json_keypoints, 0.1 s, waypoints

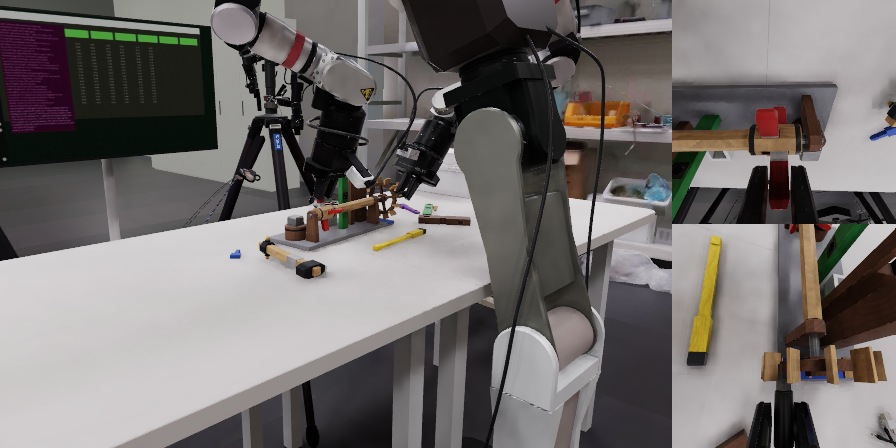R 256 -185 78, 13 57 -81, 96 11 24, 15. L 257 82 114, 32 4 -95, -12 99 0, 15. Camera -592 821 316, 72 -66 -24, -68 -74 0
{"right": {"points": [239.8, -252.7, 175.1, 239.1, -186.7, 73.3, 272.8, -182.7, 81.7]}, "left": {"points": [218.3, 77.4, 227.7, 254.8, 99.3, 114.1, 259.1, 64.4, 114.2]}}

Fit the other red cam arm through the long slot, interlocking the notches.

{"right": {"points": [239.9, -252.5, 175.0, 242.0, -186.4, 73.9, 269.5, -183.1, 80.6]}, "left": {"points": [216.7, 76.1, 223.6, 254.9, 91.3, 110.4, 257.4, 71.4, 110.3]}}
